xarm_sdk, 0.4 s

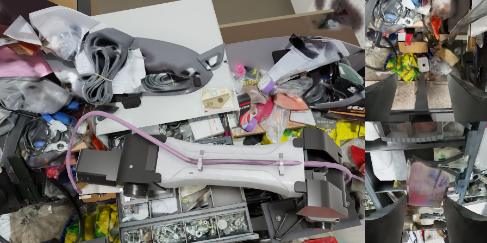R 136 32 1273, 15 8 -99, 99 -6 14, 49. L 174 310 1345, 74 -5 -67, -2 -100 5, 68. Camera 1 -9 1916, 37 -4 -93, -19 -98 -4
right.set_servo_cartesian([136.2, 32.4, 1273.5, 171.9, -5.0, 87.1])
right.set_gripper_position(476)
left.set_servo_cartesian([173.6, 310.1, 1345.1, 176.1, -47.5, 1.6])
left.set_gripper_position(667)

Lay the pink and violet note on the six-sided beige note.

right.set_servo_cartesian([148.3, -2.7, 1343.5, 172.2, -4.3, 87.5])
right.set_gripper_position(374)
left.set_servo_cartesian([173.6, 309.9, 1344.9, 176.1, -47.5, 1.5])
left.set_gripper_position(670)
